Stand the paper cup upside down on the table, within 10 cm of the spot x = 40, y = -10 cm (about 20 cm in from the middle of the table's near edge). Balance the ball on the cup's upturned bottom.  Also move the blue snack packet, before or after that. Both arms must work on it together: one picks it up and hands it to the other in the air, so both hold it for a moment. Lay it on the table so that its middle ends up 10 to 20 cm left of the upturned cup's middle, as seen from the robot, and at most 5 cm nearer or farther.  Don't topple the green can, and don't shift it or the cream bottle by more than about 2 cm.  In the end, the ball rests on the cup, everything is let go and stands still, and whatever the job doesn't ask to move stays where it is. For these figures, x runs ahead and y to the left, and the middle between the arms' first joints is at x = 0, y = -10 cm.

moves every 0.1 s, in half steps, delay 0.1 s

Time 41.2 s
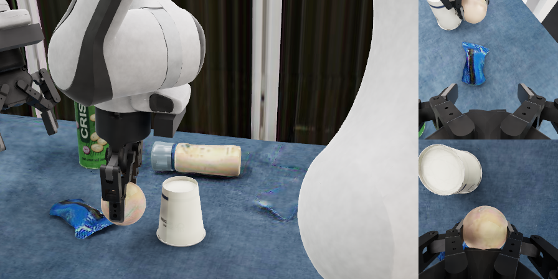C524 R471615463495600502482501402051e526483386 L430608489534588467431500428085e428481414

R555408526498514498490
R562440527496514499490
R558460528498512498490
R550482523498508498490
R535508517500508498490
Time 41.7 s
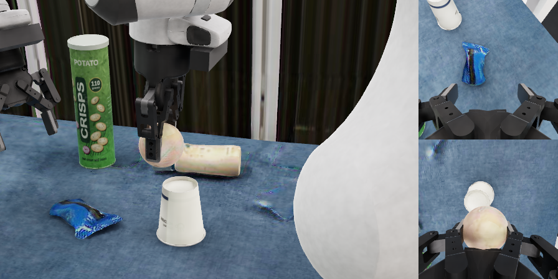C524 R485601470496600501471500404051e532478378 L430608489534588467431500428085e428481414

R519524510500508498490
R510538506500506498490
R509532510
R509514510500504500490
R503510505
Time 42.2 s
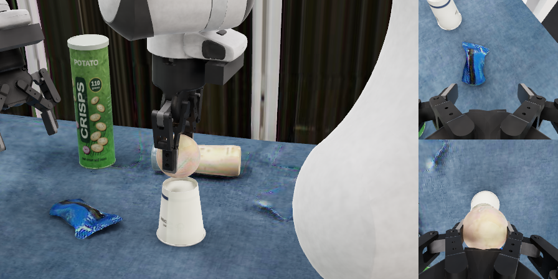C524 R489607471497600501467500406051e532479382 L430608489534588467431500428085e428481414

R499512504
R498518502
R499516504
R499514504
R499514504
